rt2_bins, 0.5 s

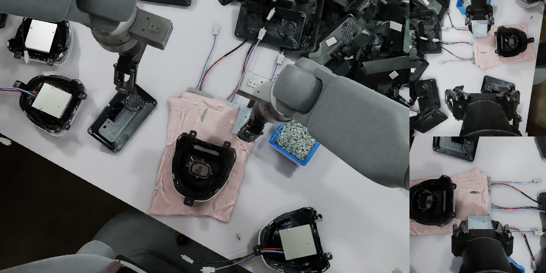R 445 -10 23, -4 25 -97, 99 14 0, 69. L 406 207 162, 6 -5 -100, -99 -13 -5, 101. Camera 192 -46 950, 19 10 -98, 48 -88 0

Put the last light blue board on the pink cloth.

0 128 129 123 128 128 128 183 128 128 128 128 128 128 1
